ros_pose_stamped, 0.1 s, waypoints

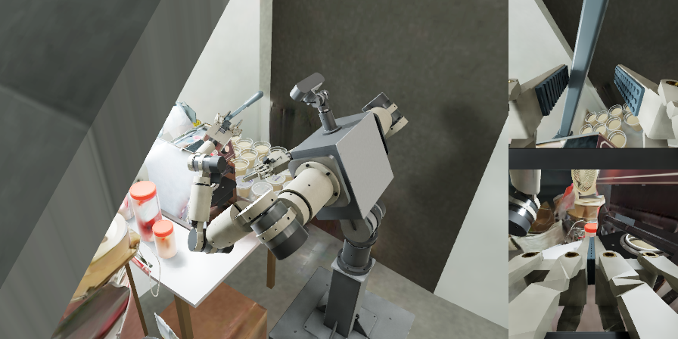R 335 101 246, 46 85 -25, 88 -48 0, 0. L 446 31 449, 21 -97 8, -84 -22 -49, 50. Camera -393 1072 1117, 48 -67 -56, -81 -58 0
right_pose: {position: {x: 0.3346, y: 0.1014, z: 0.2455}, orientation: {x: -0.679, y: -0.404, z: -0.526, w: 0.315}}
right_gripper: {position: 0.0000}
left_pose: {position: {x: 0.4457, y: 0.0313, z: 0.4488}, orientation: {x: 0.403, y: -0.547, z: 0.670, w: 0.299}}
left_gripper: {position: 0.0502}

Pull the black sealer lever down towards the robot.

right_pose: {position: {x: 0.3346, y: 0.1020, z: 0.2458}, orientation: {x: -0.682, y: -0.407, z: -0.522, w: 0.311}}
left_pose: {position: {x: 0.4357, y: 0.0316, z: 0.4328}, orientation: {x: 0.356, y: -0.583, z: 0.675, w: 0.280}}
left_gripper: {position: 0.0469}
